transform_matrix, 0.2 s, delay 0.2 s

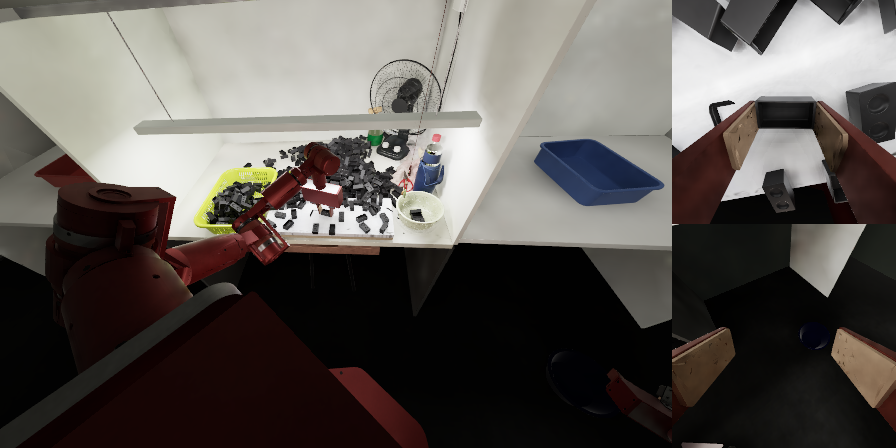R 592 -396 -26, 76 2 -65, 3 -100 0, 74. L 530 532 18, 10 4 -99, 34 -94 0, 42. Base. Head 42 50. Camera 110 51 663, 46 47 -75, 66 -74 -6
right matrix: 0.654 0.025 0.756 0.592 0.017 -1.000 0.018 -0.396 0.756 0.001 -0.654 -0.026; gripper: 0.074
left matrix: 0.935 0.341 0.097 0.530 0.339 -0.940 0.039 0.532 0.104 -0.004 -0.995 0.018; gripper: 0.042
base: 0.000 0.000 0.000
head: 0.733 0.872

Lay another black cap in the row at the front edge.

left matrix: 0.970 0.219 0.102 0.525 0.218 -0.976 0.027 0.527 0.105 -0.004 -0.994 0.044; gripper: 0.030
head: 0.732 0.872
